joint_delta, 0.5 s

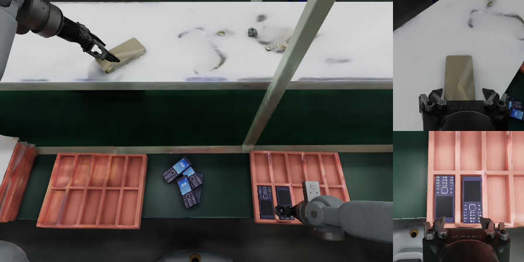R joints -106 -49 20 130 143 -3 20, 299 -336 109, 19 -1 -98, -4 -100 0, 71. L joints -68 -70 145 -45 -109 27 73, 687 250 515, 34 -43 -84, -77 -63 1, 83. Camera 155 3 1024, 47 -1 -88, -1 -100 1

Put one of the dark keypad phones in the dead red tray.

R500500500500500500500501 L316518535335524518494490
